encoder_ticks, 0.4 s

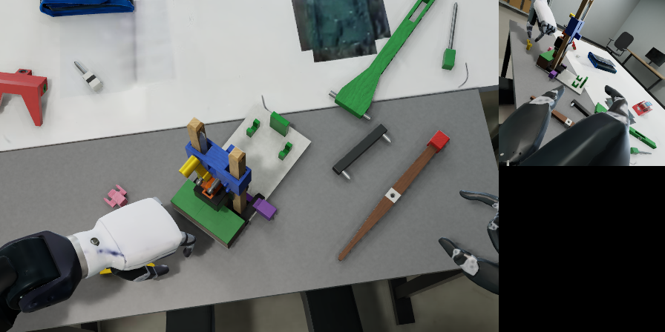R joints 7 -62 32 -25 5 -19 -44, 320 -249 177, 52 84 -16, 77 -38 51, 57, tips 21 83 175, 23 157 190, 2 93 123, -16 98 125, -34 101 121. L joints -44 58 -58 -20 16 -9 -22, 324 114 74, -23 -31 -92, 43 -88 19, 27, tips 11 92 169, 14 139 181, 20 94 118, 37 92 111, 53 94 119. Camera 182 26 1018, 27 -3 -96, -11 -99 0
2132,1341,2416,1764,2109,1837,1543,57,21,83,175,23,157,190,2,93,123,-16,98,125,-34,101,121,1548,2703,1386,1817,2235,1949,1800,27,11,92,169,14,139,181,20,94,118,37,92,111,53,94,119

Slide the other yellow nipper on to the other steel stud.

2132,1341,2416,1764,2109,1837,1543,58,20,83,175,23,156,191,2,93,123,-16,98,125,-34,101,121,1503,2725,1331,1835,2254,1965,1754,32,11,92,169,14,139,181,20,94,118,37,92,111,53,94,119
